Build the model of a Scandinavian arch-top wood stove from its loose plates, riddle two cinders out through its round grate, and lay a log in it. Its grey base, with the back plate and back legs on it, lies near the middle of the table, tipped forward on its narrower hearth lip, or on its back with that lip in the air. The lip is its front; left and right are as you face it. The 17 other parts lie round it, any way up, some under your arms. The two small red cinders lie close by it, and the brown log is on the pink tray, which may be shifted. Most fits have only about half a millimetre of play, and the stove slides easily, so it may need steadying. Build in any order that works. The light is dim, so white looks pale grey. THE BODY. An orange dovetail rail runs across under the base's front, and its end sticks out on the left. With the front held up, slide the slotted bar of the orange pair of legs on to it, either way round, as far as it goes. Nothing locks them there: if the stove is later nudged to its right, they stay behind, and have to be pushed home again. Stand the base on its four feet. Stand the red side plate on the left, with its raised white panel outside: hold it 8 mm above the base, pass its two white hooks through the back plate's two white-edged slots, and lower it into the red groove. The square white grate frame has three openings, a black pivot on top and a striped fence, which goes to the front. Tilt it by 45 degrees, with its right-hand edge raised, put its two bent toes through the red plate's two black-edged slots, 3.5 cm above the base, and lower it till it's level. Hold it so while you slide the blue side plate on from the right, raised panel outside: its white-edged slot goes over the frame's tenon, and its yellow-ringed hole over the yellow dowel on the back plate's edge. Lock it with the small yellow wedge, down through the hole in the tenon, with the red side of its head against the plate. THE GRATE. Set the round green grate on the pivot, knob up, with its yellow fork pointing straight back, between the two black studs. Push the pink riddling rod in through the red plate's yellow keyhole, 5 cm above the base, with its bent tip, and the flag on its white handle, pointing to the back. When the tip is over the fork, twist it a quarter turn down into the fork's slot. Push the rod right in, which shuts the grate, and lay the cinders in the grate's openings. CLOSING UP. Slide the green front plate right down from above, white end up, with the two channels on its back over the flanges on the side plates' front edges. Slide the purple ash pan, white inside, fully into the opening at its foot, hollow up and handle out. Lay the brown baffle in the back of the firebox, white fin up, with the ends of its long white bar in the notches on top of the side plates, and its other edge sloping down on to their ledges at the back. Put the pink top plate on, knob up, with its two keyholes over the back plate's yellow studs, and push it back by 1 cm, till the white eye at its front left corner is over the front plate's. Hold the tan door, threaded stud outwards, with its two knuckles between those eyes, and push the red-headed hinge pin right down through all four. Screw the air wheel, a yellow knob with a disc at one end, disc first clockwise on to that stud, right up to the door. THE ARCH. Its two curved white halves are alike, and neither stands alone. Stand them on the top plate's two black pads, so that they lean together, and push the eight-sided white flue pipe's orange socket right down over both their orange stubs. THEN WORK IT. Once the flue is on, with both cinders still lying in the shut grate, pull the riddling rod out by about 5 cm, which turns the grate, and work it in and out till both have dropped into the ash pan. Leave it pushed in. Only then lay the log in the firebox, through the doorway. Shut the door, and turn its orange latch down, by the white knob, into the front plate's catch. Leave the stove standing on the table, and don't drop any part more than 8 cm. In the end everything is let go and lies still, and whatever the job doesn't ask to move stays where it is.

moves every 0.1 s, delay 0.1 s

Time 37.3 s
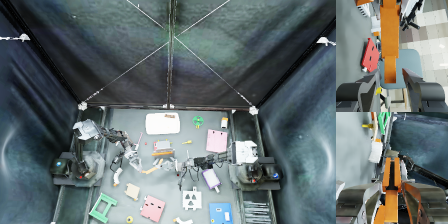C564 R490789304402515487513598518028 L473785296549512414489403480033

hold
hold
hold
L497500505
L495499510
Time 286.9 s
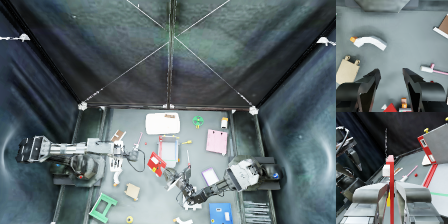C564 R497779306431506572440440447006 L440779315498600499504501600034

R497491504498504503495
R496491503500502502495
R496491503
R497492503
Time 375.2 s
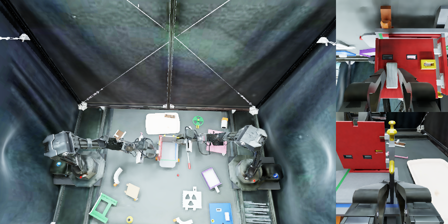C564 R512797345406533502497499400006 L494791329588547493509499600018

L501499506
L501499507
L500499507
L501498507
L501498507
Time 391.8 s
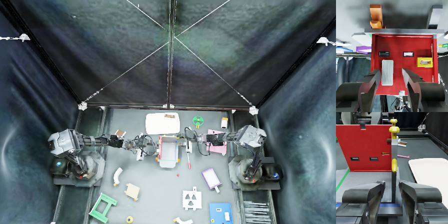C564 R512798344406533502498499400021 L495792333590542492508501600033

R500498501 L500502496
R500498501 L500502497
R500498502 L500502497
R501498501 L499502497
R501498501 L500501497
R501498501 L499502497
R500498501 L499502497
R500498501 L499502497
R500498501 L500502496
R506496501 L494500497
R511494501 L489498498
R519491501 L481493498
R524488501 L475492498
R526488496498501499524 L470493501506496505500
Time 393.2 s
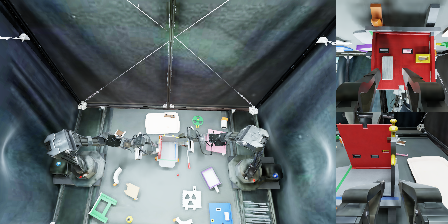C564 R518796344406534502497499400021 L490789334591541493508501600033

R528490491495503497524 L467495502511492509500
R522496480490506493514 L464497501513489513500
R516502472485510489500 L463499499514488516500
R512506465482511488500 L461500500511487519500
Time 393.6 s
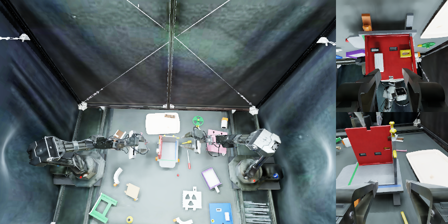C564 R525794341408539505490490401045 L480785338586550510495488599033

R510507460482511488500 L459501502508486521500
R511508461482512488500 L459500504503486522500
R512508462482513487500 L461499504499487523500
R512508462481514487500 L466497503493487523500
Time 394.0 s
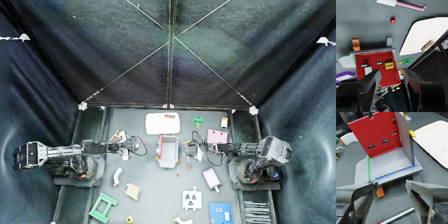C564 R528796329416553508472470409046 L465784341568567530482475595033

R512508462482514488500 L469496501491488522500
R512508462482513488500 L472496501489489521500
R512509463482514487500 L474496502489489521500
R511508464484514487500 L476496504487489521500
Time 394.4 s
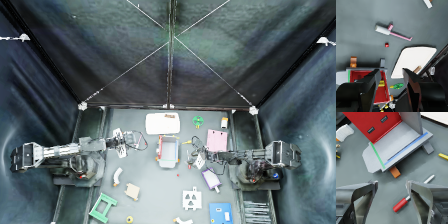C564 R533799316428569509447455428046 L452782343541586530471481594033

R509506464485514487500 L477497503486489520500
R507503465486515487500 L478497503484490519500
R506503466486515487500 L479497503483490518500
R507504466488515486500 L482498502485492516500
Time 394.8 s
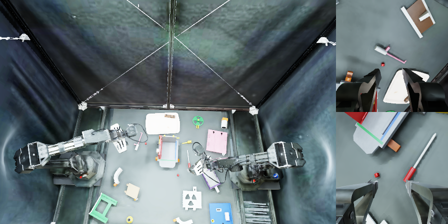C564 R537802306441581507429453447046 L444781344519596518463490592033

R507504467488516486500 L486498501487493513500
R507506467490515484500 L490499500489495510500
R507505468491516484500 L492499500491496508500
R507506469492516483500 L494499500493498506500
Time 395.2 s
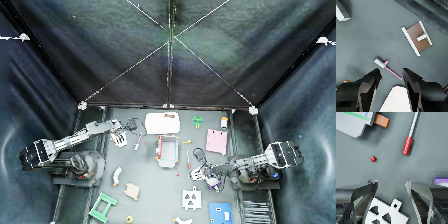C564 R540804296458590505413461472046 L439780344505600504454499589033

R507506469493516483500 L495499500494499505500
R506505473495514485500 L498500500497500504500
R505504477496512487500 L499500499499501503500
R504504482497509489500
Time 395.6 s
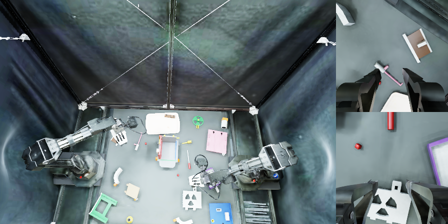C564 R543807287476597503403477494046 L437780344501600498452502588033

R503503485498508491500
R501502488499506493500
R500502490500503494500
R499501493500501497500
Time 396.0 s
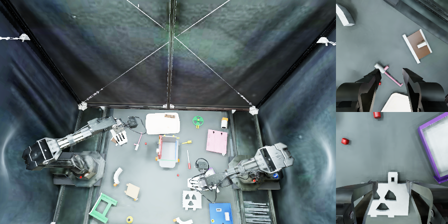C564 R545808283487599502401487505046 L437779344500600498452502588033

R499500496
R499501497
R498501498
R498500498
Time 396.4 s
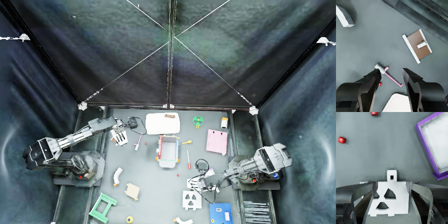C564 R545808282488599502401488506046 L437780344499600498453502588033

R499501498
R498501498
R498500498
R498500497
R498500497
R498501498
R498501498
R498501498
R499509499501499499500
R500516501502498499500
R501518502502498498500
R502517502
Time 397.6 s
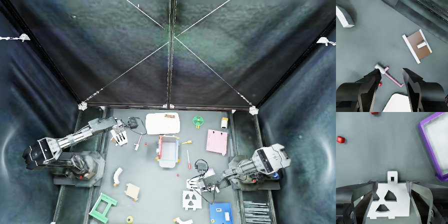C564 R545811282488599502401488506046 L437780344499600498453502588033

R502515502
R502512502
R501510501
R501511502
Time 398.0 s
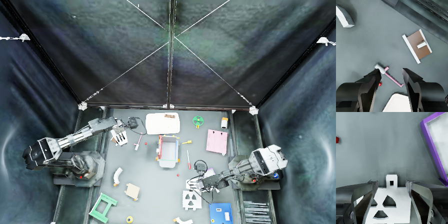C564 R545814282489599502401489505046 L437780344499600498453502588033

R501512502501500499500
R502509502
R502506501
R502504502
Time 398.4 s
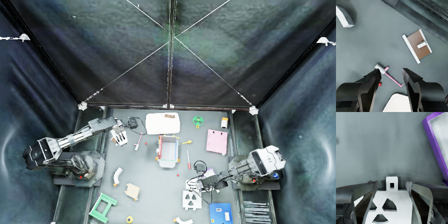C564 R544816282489599502401488506046 L437780344499600498453502588033

R501503500
R499501498501499500500
R498501498
R498501498
hold
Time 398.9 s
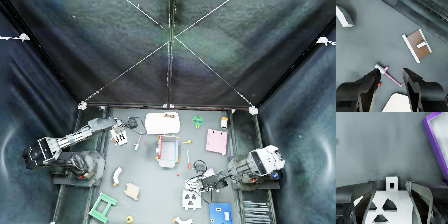C564 R544816282488599502401488507046 L437780344499600498453502588033

R499501498
hold
hold
R498500499
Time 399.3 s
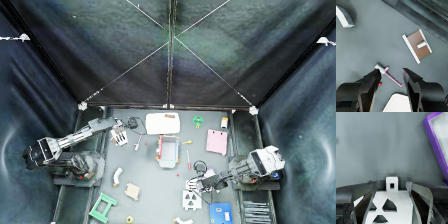C564 R544817282489599503401488506046 L437780344499600498453502588033

hold
hold
R500499500500500500460
R500500500500500499460
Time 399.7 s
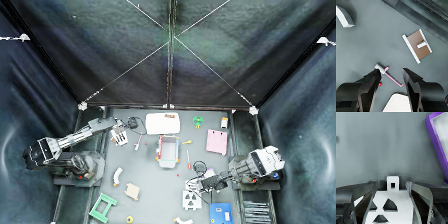C564 R544817282488599503401488505032 L437780344499600498453502588033

R500500500500499499468
R500500500500500500481
R500500500500500500481
R501500500500500500481
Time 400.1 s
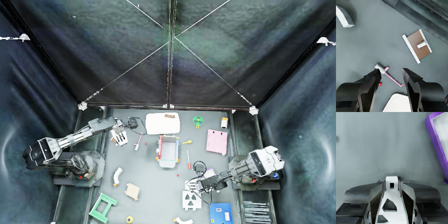C564 R544817282489599503401489505019 L437780344499600498453502588033

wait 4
R500493500
R501486501
R498479502499498503490
R495476503499495507490
R492477507499490513490
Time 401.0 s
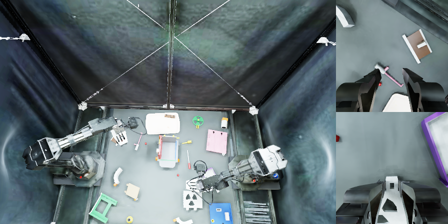C564 R544812281487599502401487502019 L437780344499600498453502588033

R492481511499487518490
R491483515500486521490
R491483517501486521490
R491483516503486521490
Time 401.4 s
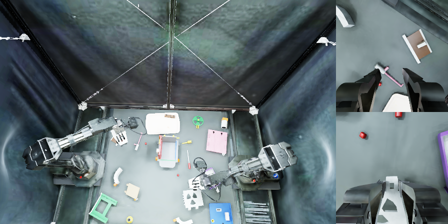C564 R541806283467595498406467486019 L437780344499600498453502588033

R491483516504487521490
R491483516505487521490
R491484517507487521490
R491483518508488521490
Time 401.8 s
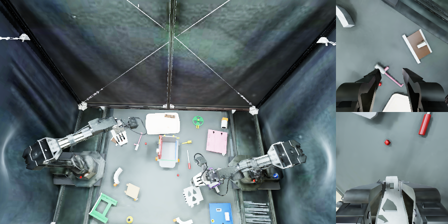C564 R537798288443582494424444466019 L437780344499600498453502588033

R491483517509488521490
R491482517511488521490
R491482517512489521490
R491482517513490520490
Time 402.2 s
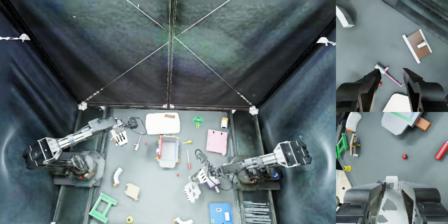C564 R534791292425566492447434447019 L437780344499600498453502588033

R491482518513492520490
R490481518513493520490
R490481519514493519490
R491481519516494519490
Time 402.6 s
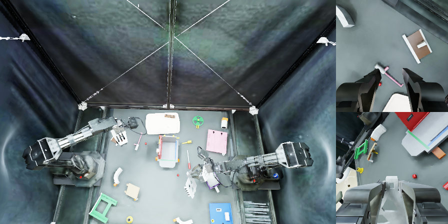C564 R531783296412547492471434431019 L437780344499600498453502588033

R492484519517494518490
R492484519517495517490
R492484519517496517490
R492484518518497517490
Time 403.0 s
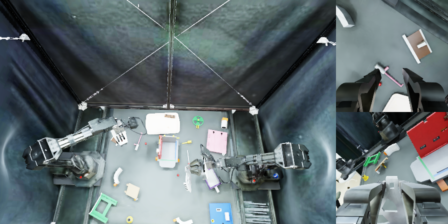C564 R528777301405530493489444418019 L437780344499600498453502588033

R492484518518497517490
R492483520518498517490
R492483520518499518490
R491481520518500518490
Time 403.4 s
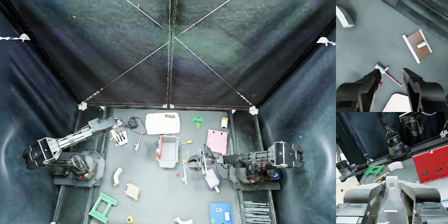C564 R525770306401509492505468405019 L437780344499600498453502588033

R491480519518501518490
R491481518515501517490
R493484517512502515490
R494487515509502512490
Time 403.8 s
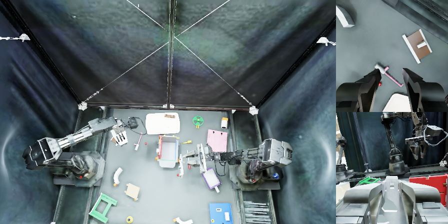C564 R523765309401493491510487401019 L437780344499600498453502588033

R496490513508502510490
R497492511506502508490
R498494510505502506490
R499496509502502503490
